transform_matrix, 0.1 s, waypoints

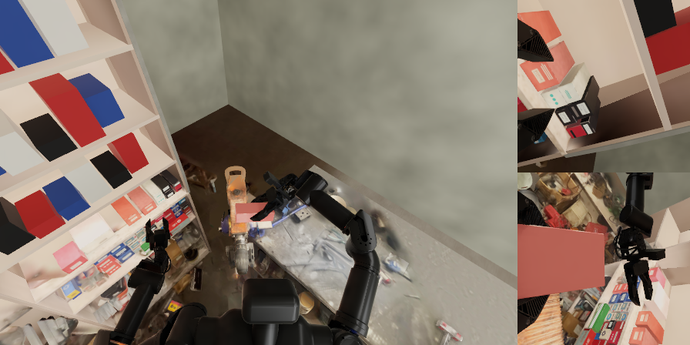R 474 81 290, -32 75 -58, 95 24 -23, 65. L 485 577 137, 88 45 -15, 39 -87 -32, 56. Camera -62 17 1206, 65 4 -76, 7 -100 1
right matrix: 0.033 0.945 -0.325 0.474 0.621 0.235 0.748 0.081 0.783 -0.226 -0.579 0.290; gripper: 0.065
left matrix: 0.273 0.385 0.882 0.485 -0.220 -0.867 0.447 0.577 0.937 -0.316 -0.152 0.137; gripper: 0.056

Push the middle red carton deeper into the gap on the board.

right matrix: 0.028 0.946 -0.323 0.475 0.608 0.241 0.757 0.086 0.794 -0.217 -0.568 0.301; gripper: 0.025
left matrix: 0.269 0.351 0.897 0.481 -0.255 -0.872 0.418 0.566 0.929 -0.341 -0.145 0.138; gripper: 0.057
